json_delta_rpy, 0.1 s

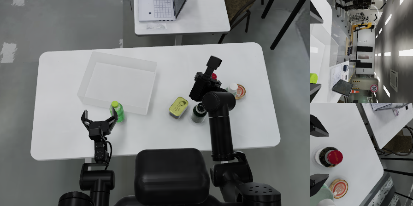R 612 -245 163, 61 -37 -70, -53 -85 -1, 76. L 487 240 178, 100 5 7, 5 -100 1, 107. Camera -20 37 1243, 43 -3 -90, -4 -100 1

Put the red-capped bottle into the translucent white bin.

{"right": {"position": {"x": -0.6, "y": 0.6, "z": -0.5}}}
